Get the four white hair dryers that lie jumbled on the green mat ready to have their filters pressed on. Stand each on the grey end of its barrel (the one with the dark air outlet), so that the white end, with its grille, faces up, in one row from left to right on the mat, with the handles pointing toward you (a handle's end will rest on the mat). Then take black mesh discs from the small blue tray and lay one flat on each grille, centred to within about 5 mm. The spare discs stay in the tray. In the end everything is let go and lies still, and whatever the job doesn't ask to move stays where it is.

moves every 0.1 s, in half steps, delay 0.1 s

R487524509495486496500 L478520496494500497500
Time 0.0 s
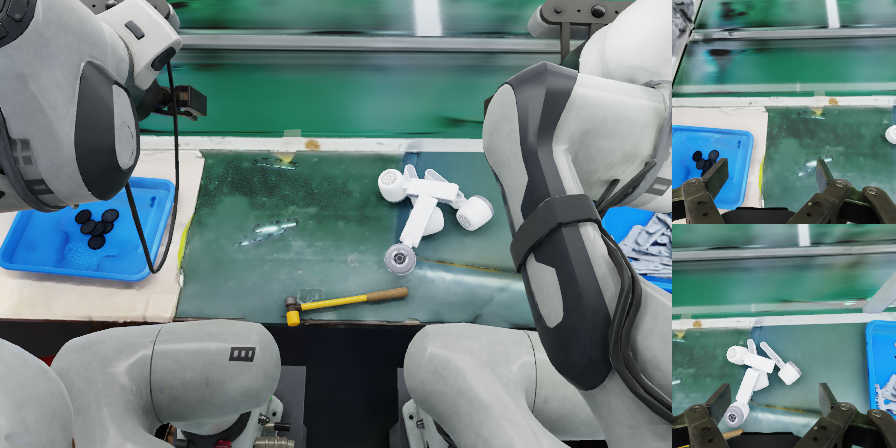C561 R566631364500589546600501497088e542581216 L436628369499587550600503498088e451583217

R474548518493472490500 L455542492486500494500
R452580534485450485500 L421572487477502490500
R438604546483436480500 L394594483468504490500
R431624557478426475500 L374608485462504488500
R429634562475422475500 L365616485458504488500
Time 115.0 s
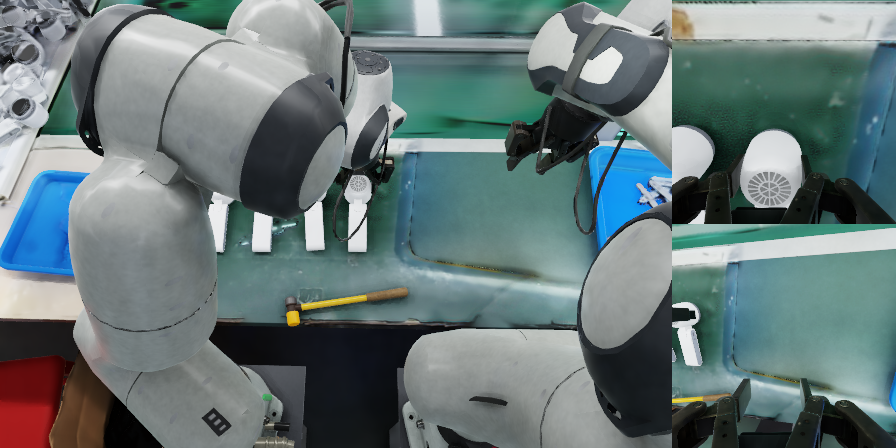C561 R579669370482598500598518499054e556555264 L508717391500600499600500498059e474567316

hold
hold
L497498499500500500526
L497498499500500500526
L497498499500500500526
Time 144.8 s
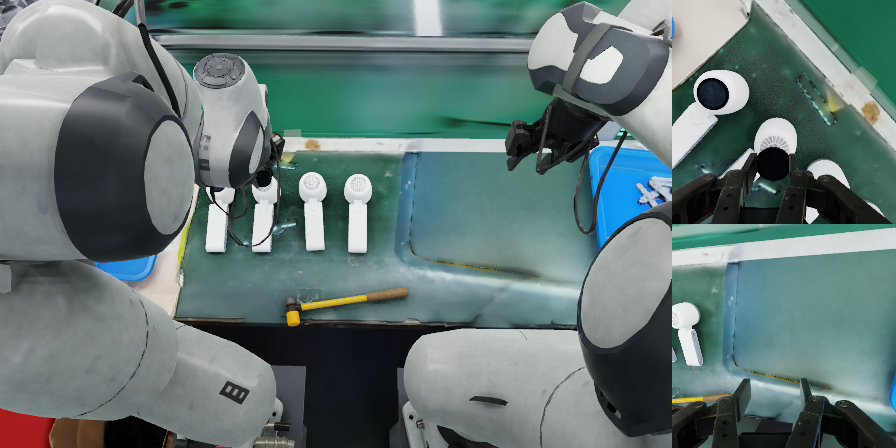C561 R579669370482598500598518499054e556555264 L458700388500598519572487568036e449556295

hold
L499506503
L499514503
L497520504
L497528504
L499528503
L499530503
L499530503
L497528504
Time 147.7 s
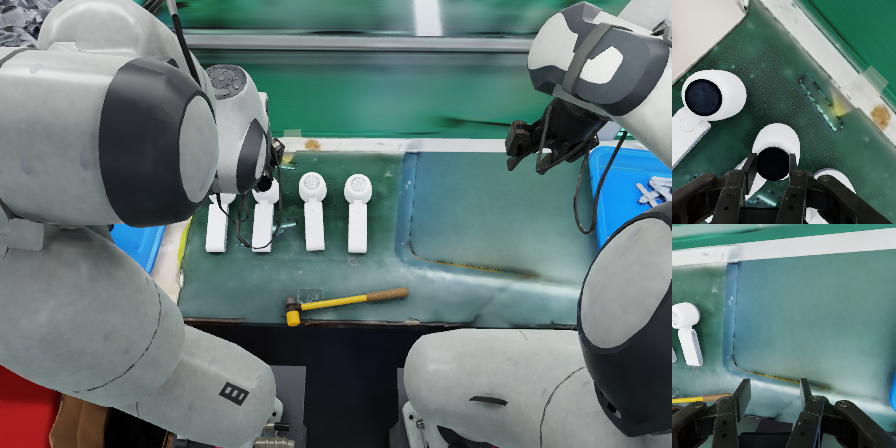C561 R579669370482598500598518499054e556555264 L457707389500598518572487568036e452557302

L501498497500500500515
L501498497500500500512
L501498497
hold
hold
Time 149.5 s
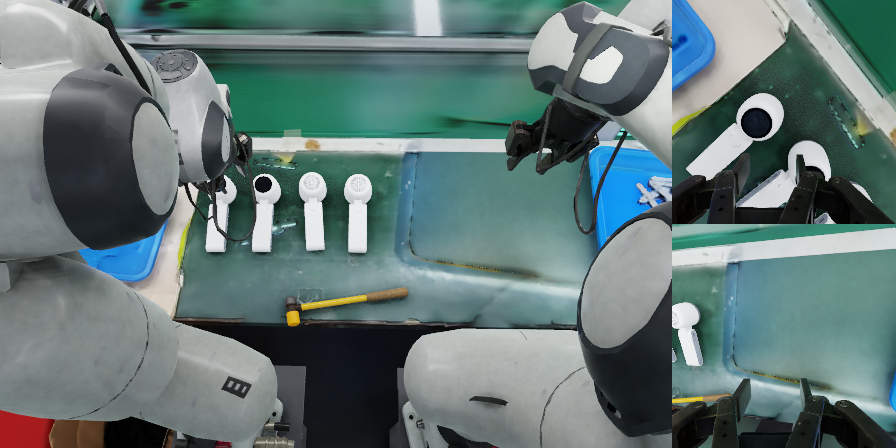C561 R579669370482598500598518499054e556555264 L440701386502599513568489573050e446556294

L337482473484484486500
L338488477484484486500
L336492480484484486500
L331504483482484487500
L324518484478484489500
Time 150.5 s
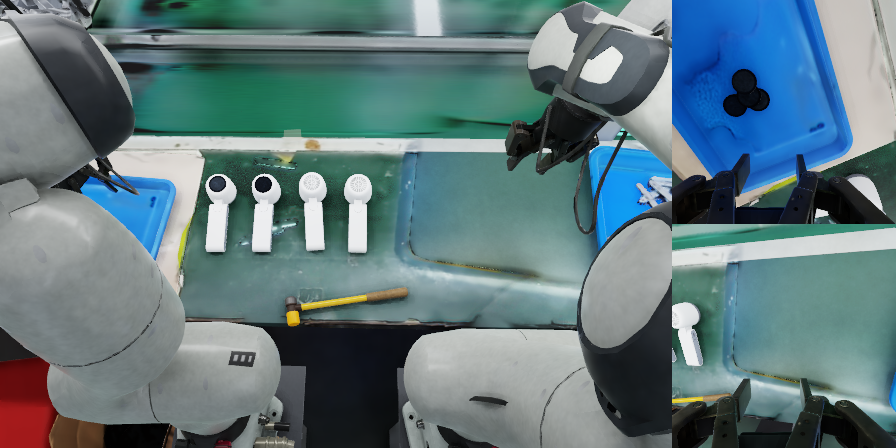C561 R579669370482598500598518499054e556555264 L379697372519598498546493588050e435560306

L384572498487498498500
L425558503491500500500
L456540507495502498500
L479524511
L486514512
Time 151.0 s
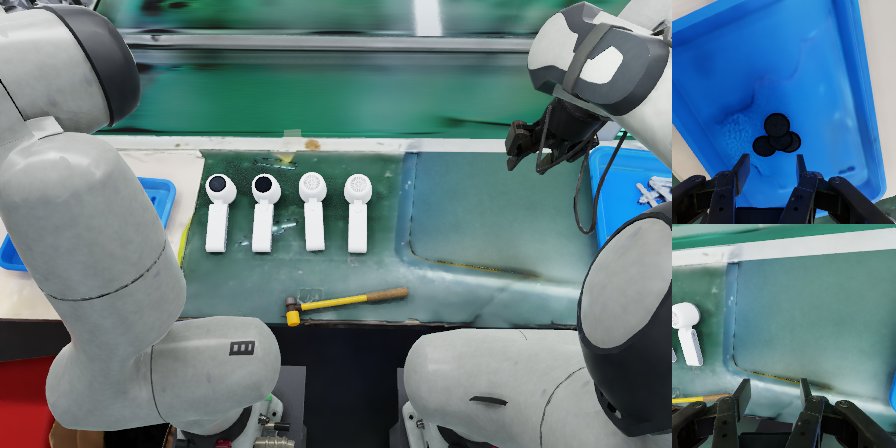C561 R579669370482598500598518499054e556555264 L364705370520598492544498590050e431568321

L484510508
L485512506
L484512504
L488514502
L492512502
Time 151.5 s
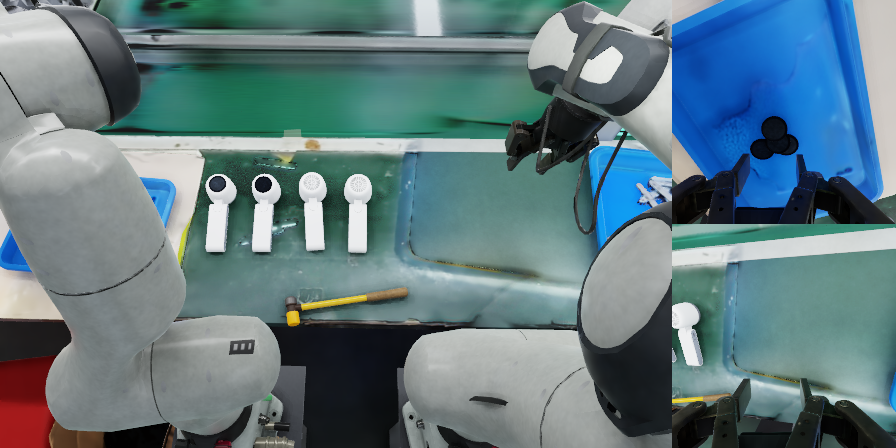C561 R579669370482598500598518499054e556555264 L363705371521597493544497590050e430569323

L496506502
hold
L503496501
L504494498
L504494498
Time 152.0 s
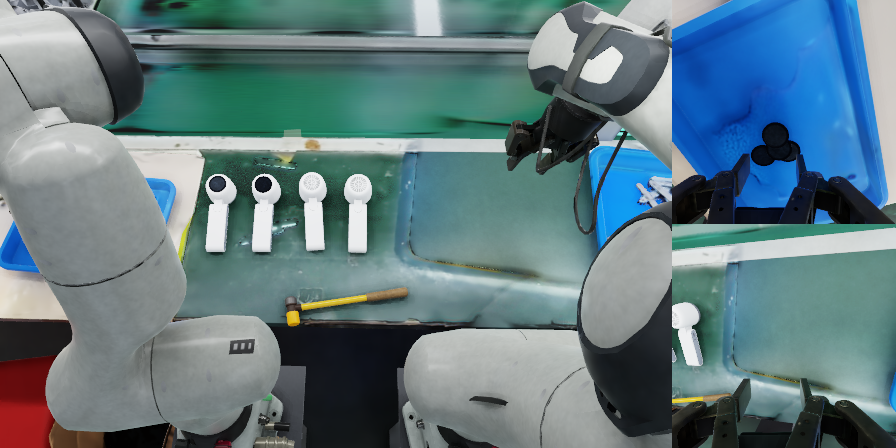C561 R579669370482598500598518499054e556555264 L361707372521597491545498589050e429571325

L504494498
L504494498
L504494498
L504494498
L504494498
L498514501500486500500
L494534501498472501500
L492534497498474501500
L493548495495478503500
L493558495496482505500
L495562498494484505500
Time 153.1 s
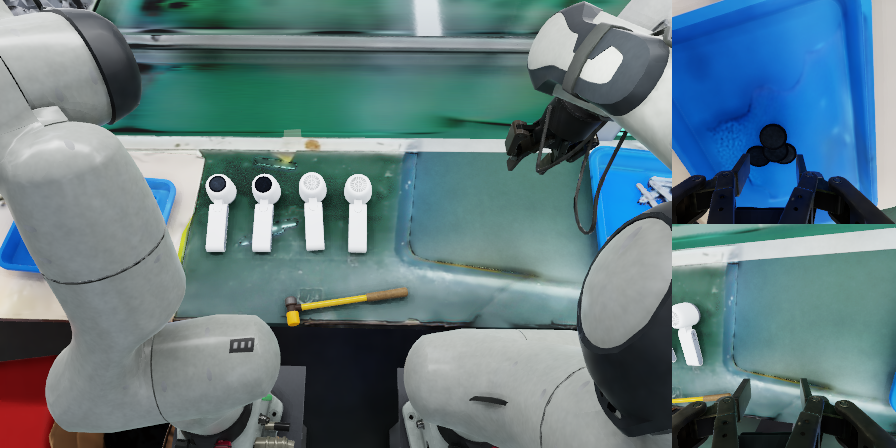C561 R579669370482598500598518499054e556555264 L362709372524597495535496594050e428572326

L495560498495488507500
L494554497495492507500
L494548497497494506500
L494542497496494505500
L494540497496496505500
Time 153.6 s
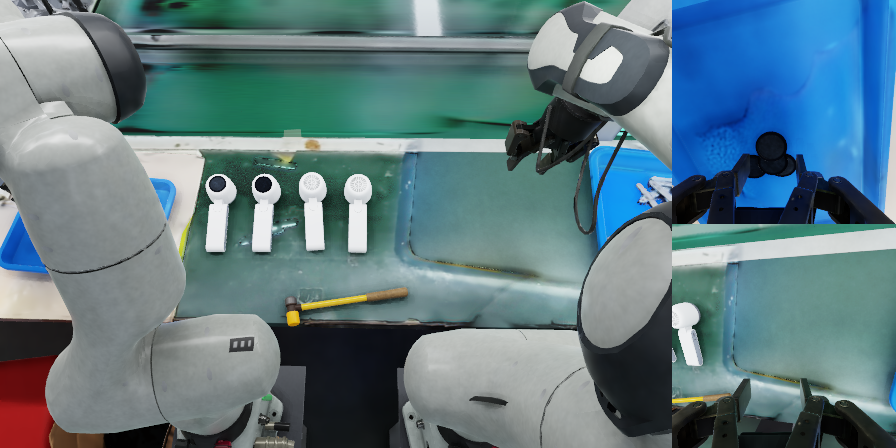C561 R579669370482598500598518499054e556555264 L363715372524597496530497595050e428575329

L491536496497496506500
L492534497497496506500
L492534497497498506500
L492532497497498506500
L492530497498498505500
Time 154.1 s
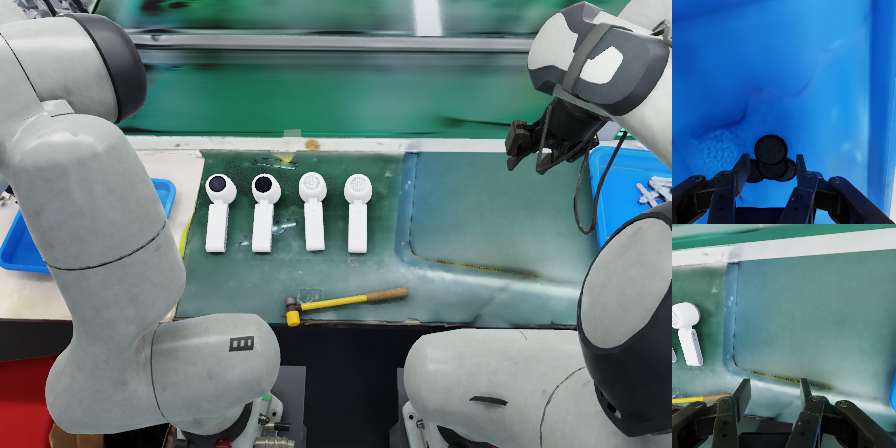C561 R579669370482598500598518499054e556555264 L363718372524597495530497596050e427576330

L492528497498498505500
L491526496498498505500
L491524496498498505500
L491524496497498506500
L493522495
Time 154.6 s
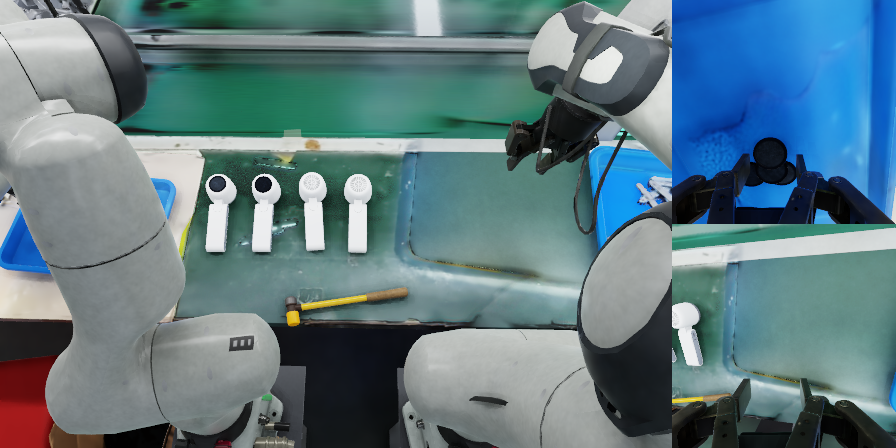C561 R579669370482598500598518499054e556555264 L363719372523597496529497596050e427576331

L496516497
L497508499
hold
L499496503
L500494504
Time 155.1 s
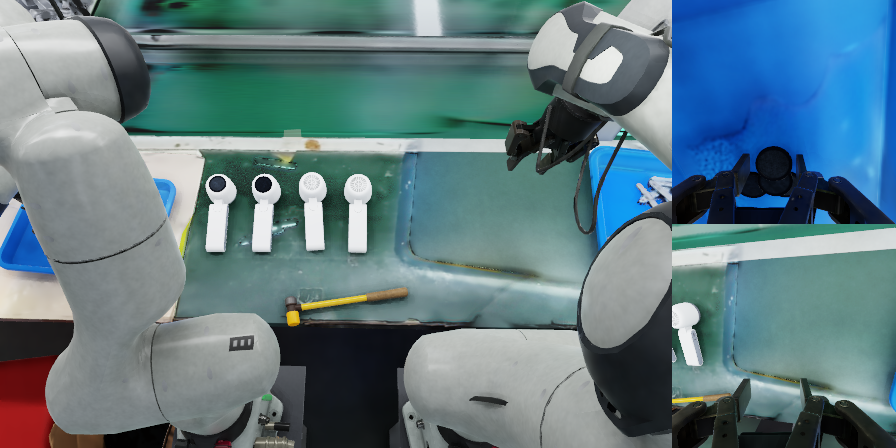C561 R579669370482598500598518499054e556555264 L362722371521598494529500596050e427578332

L500494504
L500494504
L500494504
L501494502
L503496501
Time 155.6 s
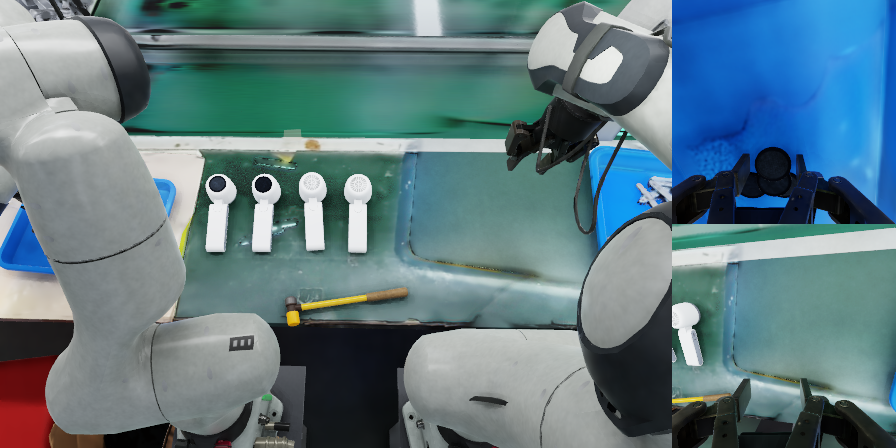C561 R579669370482598500598518499054e556555264 L362722371521598494528499596050e427578332

L502496499
L502496499
L502496499501500497460
L504496498501500497460
L504496498499500498460
L504498498499500498465
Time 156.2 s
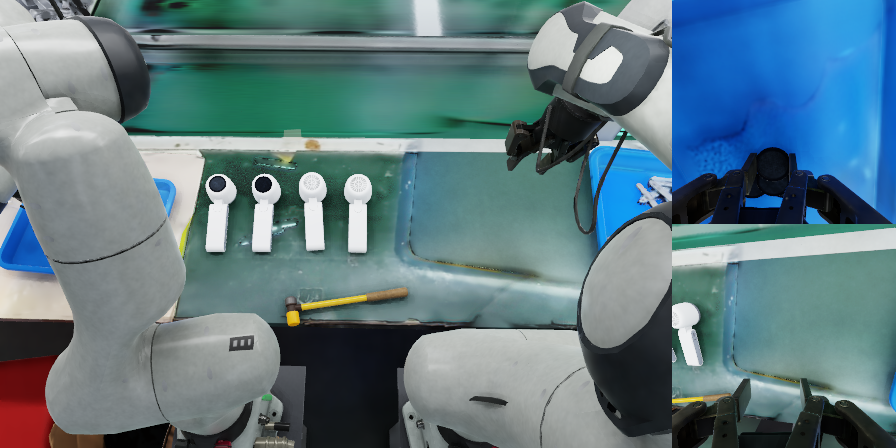C561 R579669370482598500598518499054e556555264 L361722372521598494528499596036e427578332

L504498498499500498465
L504498498499500498465
L504498498
hold
hold
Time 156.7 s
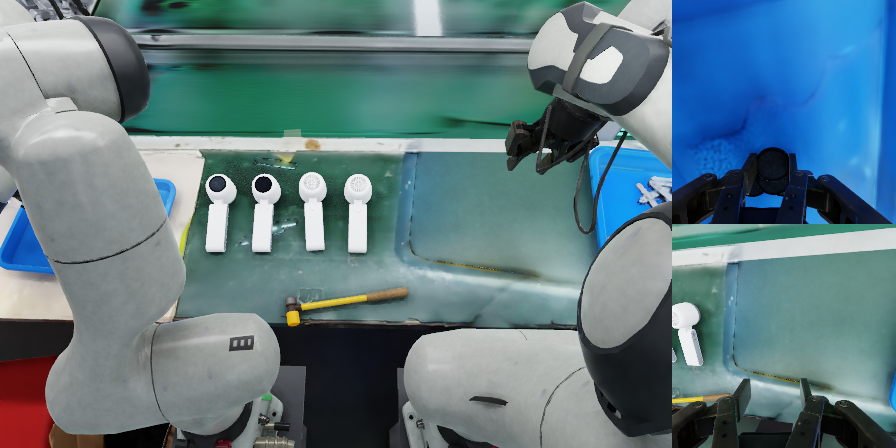C561 R579669370482598500598518499054e556555264 L362722371522597494528499596036e427578332

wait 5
L499476498
L499454498
L516420501501502502490
L532394501502504504490
L589402505505510506490
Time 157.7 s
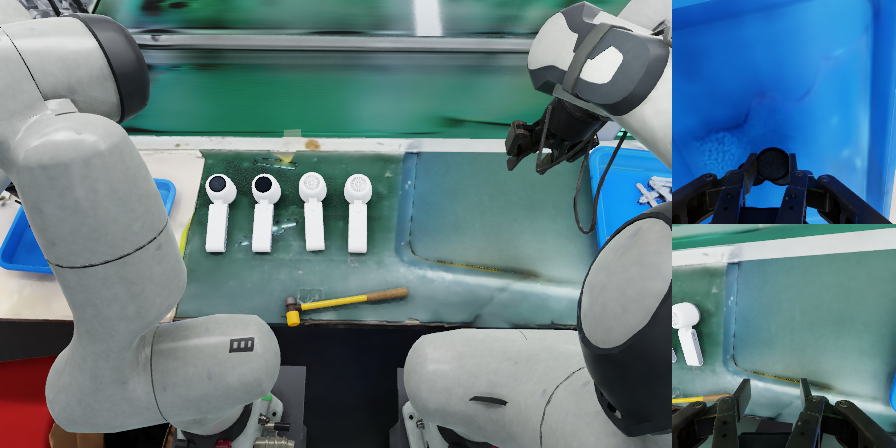C561 R579669370482598500598518499054e556555264 L362716373522597495528499596036e429575329

L641424507509512509490
L684448505512516510490
L700464506515516510490
L701470505515518512490
L695470506518518513490
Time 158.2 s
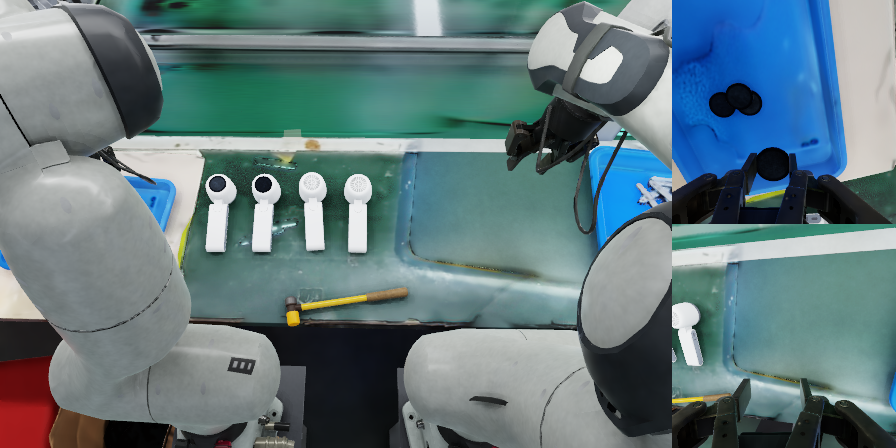C561 R579669370482598500598518499054e556555264 L387703377517598497534497594036e438562312

L691470510518518513490
L689470516521518514490
L688472518523518513490
L685476520523520513490
L685480520521520514490
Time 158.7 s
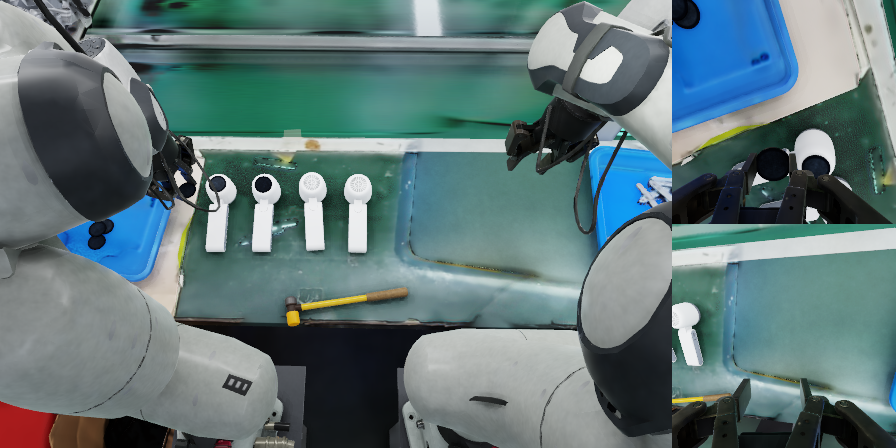C561 R579669370482598500598518499054e556555264 L424699381510599503543493590036e442556294

L682486524521520514490
L683490526521520514490
L681494527521520514490
L671500525518520513490
L661508526517518511490
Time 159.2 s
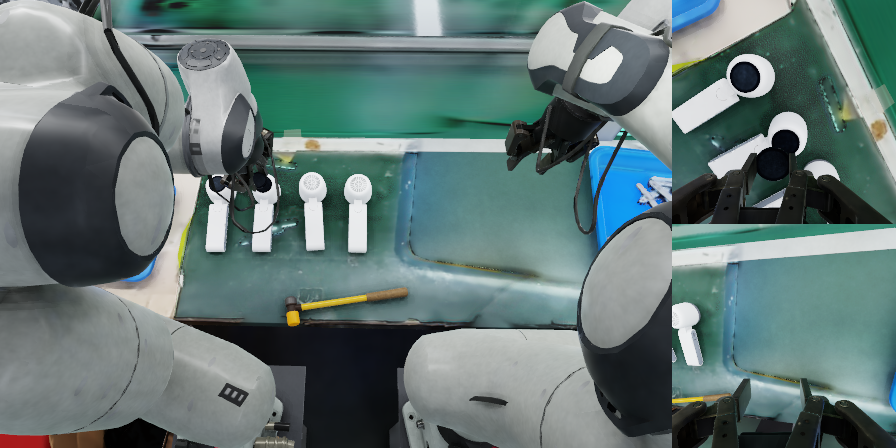C561 R579669370482598500598518499054e556555264 L460697384502599512553488584036e447555290

L629524527514514509490
L606538530508510507490
L565536529505506504490
L535530529504506503490
L518522526504506503490
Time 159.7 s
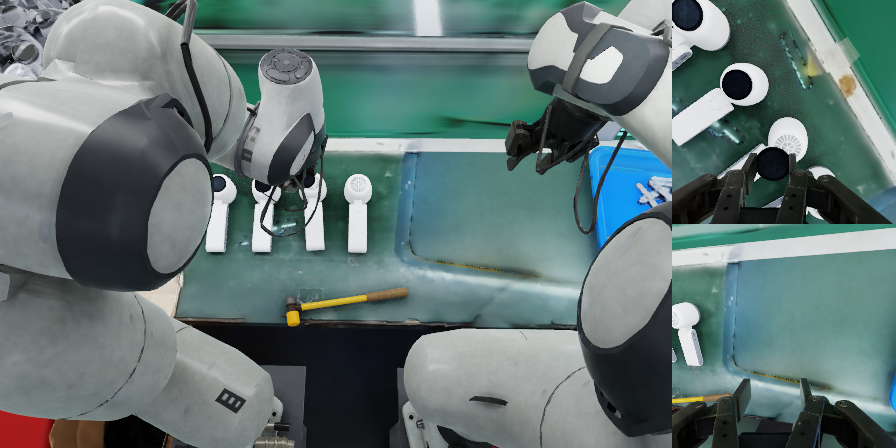C561 R579669370482598500598518499054e556555264 L481698385500599517558486580036e453556294

L512514523504504503490
L510510519505504502490
L510508519505504502490
L510510515
L507510510
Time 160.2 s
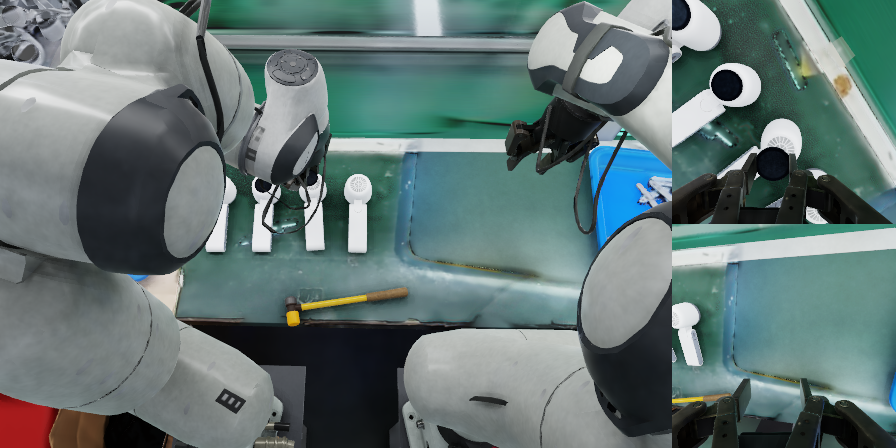C561 R579669370482598500598518499054e556555264 L482699387499598518559486580036e454556297

L505508506
L500504504
hold
L496496500
L495496498
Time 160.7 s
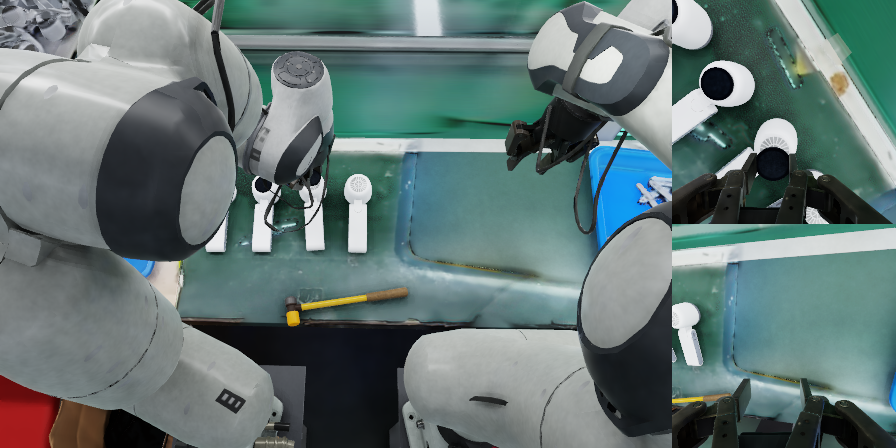C561 R579669370482598500598518499054e556555264 L483701389499598519559486579036e456557299

L496496497
L498496496
L500496496
L500496496
L500496496
L500496496
L500496496
L501506497495502496490
L501514497494502492490
L502520499492502489490
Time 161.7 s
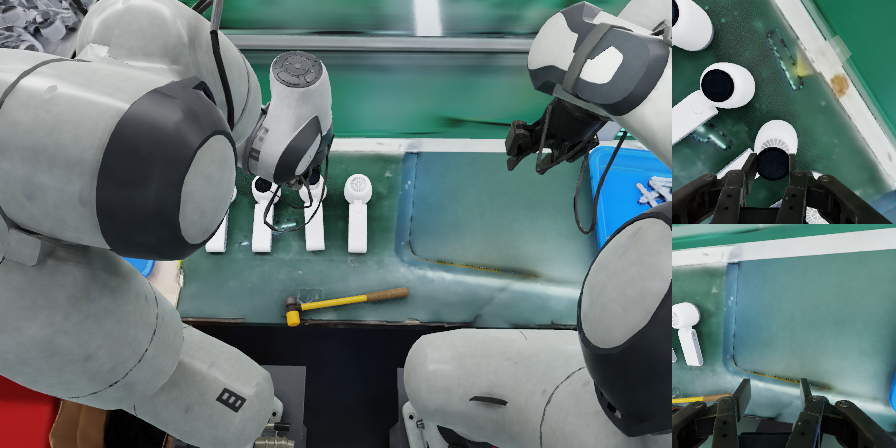C561 R579669370482598500598518499054e556555264 L483701389499598519559485579036e456557299

L500526500490504489490
L501528502491504491490
L504532503491502491490
L506534503491502491490
L506534508491502491490
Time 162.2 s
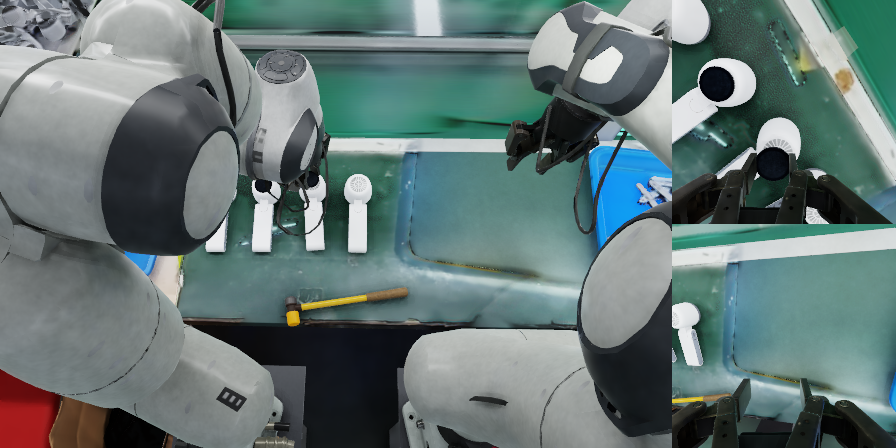C561 R579669370482598500598518499054e556555264 L482703388505599515559485579036e456557300

L507528510492502493490
L507524512493502495490
L507518510494502497490
L508516507496502497490
L507514505
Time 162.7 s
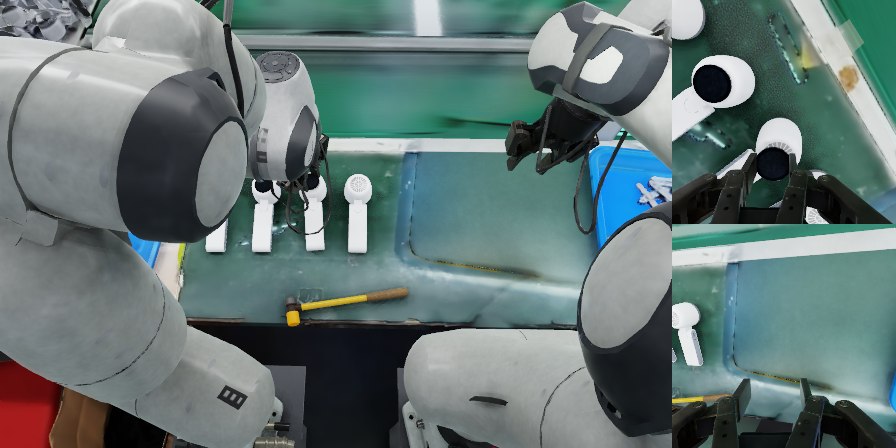C561 R579669370482598500598518499054e556555264 L482705388507599513559485579036e457558303

L507514505
L505512506
L505510504
L504506503
hold
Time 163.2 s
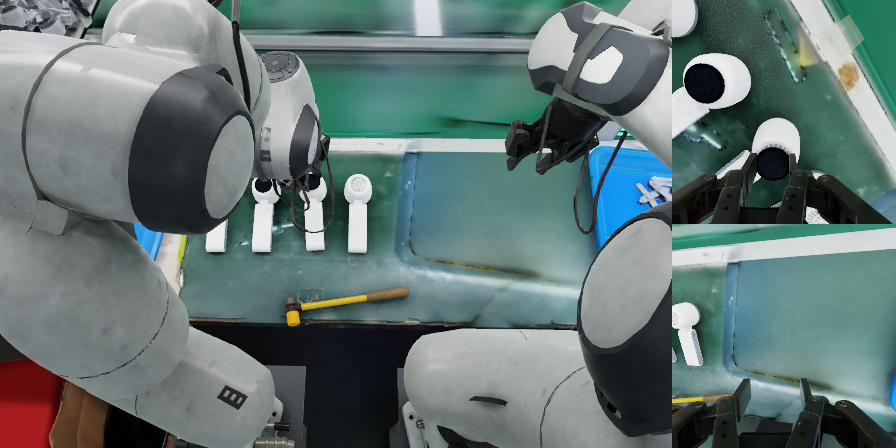C561 R579669370482598500598518499054e556555264 L483707389508599512560486579036e458559305

hold
L501496497
L500496496
L500496496
L500496496
L500496496
L500496496
L500496496
L500496496
L500496496499500498515
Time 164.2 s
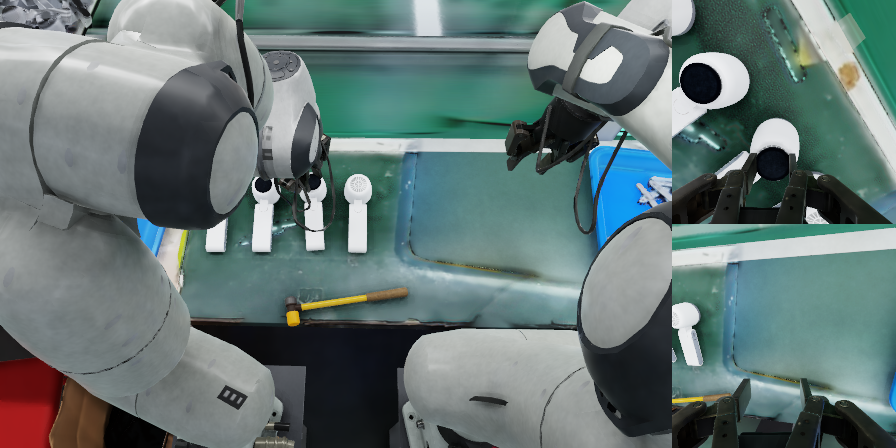C561 R579669370482598500598518499054e556555264 L483707390508599511559486579036e458559306

L500496496499500498515
L501496497500500500515
L499496498500500500512
L499496498
L499496498
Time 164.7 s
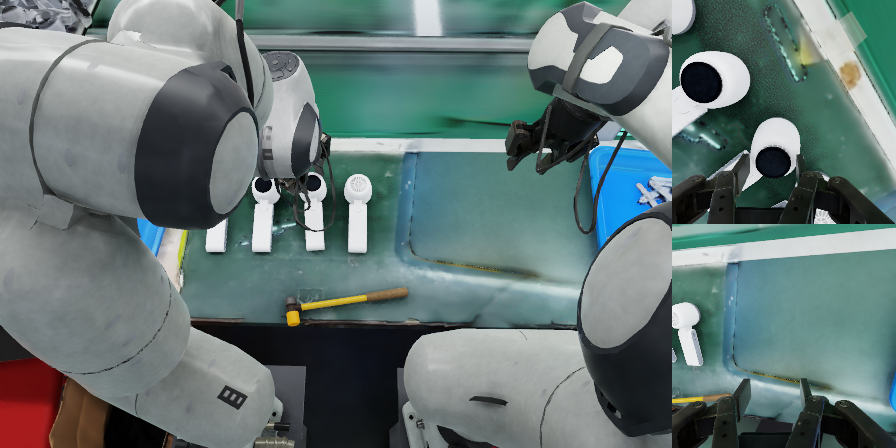C561 R579669370482598500598518499054e556555264 L483707389509599511559486579050e458559305

L499496498
hold
hold
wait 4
L478480493501504502500
L457458491501508502500
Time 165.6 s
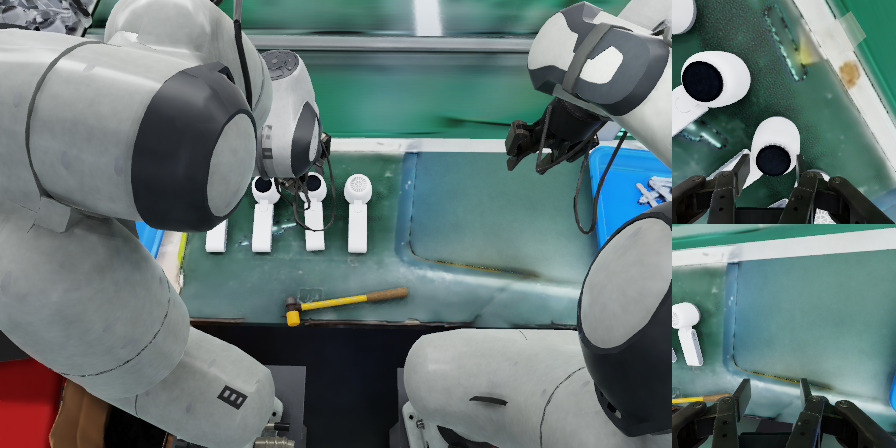C561 R579669370482598500598518499054e556555264 L483707389509599511559486579050e457559304

L408454480499520503500
L363456472500528504500
L327466464499534507500
L312474457500538509500
L311480455499540507500
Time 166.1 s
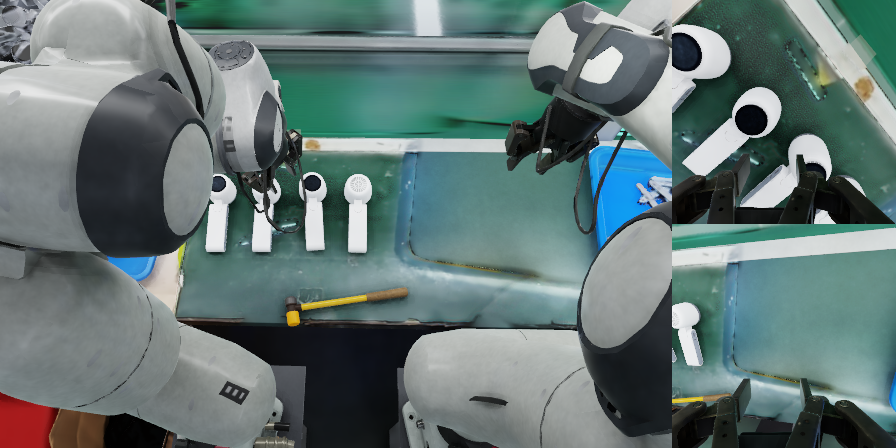C561 R579669370482598500598518499054e556555264 L465701385509599508570488570050e451556296

L317482456499540507500
L318486460499540507500
L319488462500542509500
L318492463498542510500
L318496463498542510500
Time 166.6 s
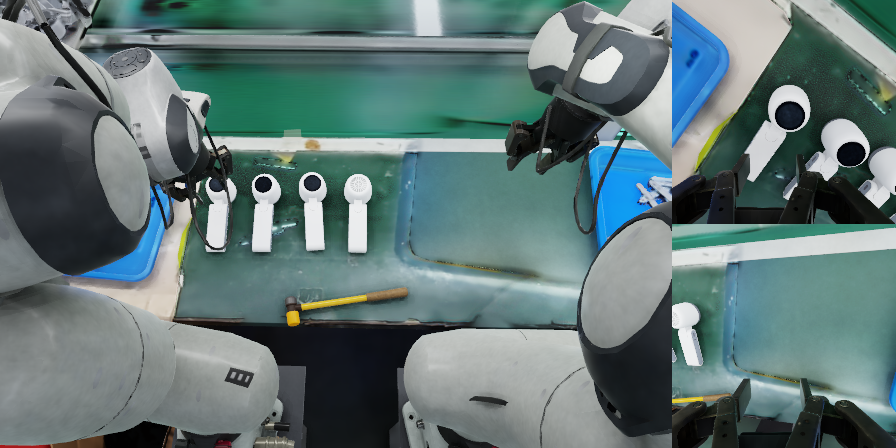C561 R579669370482598500598518499054e556555264 L431699377508600505586491550050e442555287

L316498464498544510500
L311500468497544511500
L304504472498544513500
L298510473494546514500
L304528475492540515500
